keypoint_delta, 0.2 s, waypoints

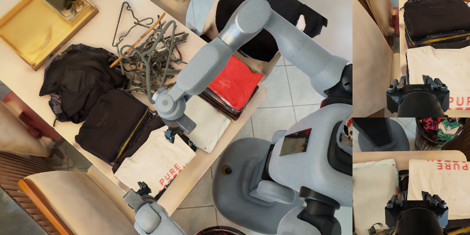R 11 1186 233, 6 98 -19, -68 -10 -72, 43. L -154 1186 41, -31 88 36, 69 -5 73, 44. Camera 1335, 1 97 26, 100 -1 0

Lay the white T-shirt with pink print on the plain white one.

R502502501473496470531505532 L497500500469502465530497529
